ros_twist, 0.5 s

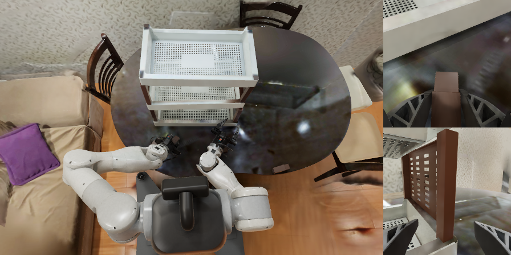R 439 -258 107, 80 -60 -2, -60 -80 0, 66. L 386 57 36, 53 -36 -76, -56 -83 0, 31. Camera -17 -11 1259, 37 -3 -93, -7 -100 0

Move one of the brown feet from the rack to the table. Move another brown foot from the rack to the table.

right_twist: {linear: {x: 0.000, y: 0.000, z: 0.000}, angular: {x: 0.00, y: 0.00, z: 0.00}}
right_gripper: {position: 0.066}
left_twist: {linear: {x: -0.001, y: 0.000, z: -0.016}, angular: {x: 0.00, y: 0.00, z: 0.00}}
left_gripper: {position: 0.000}
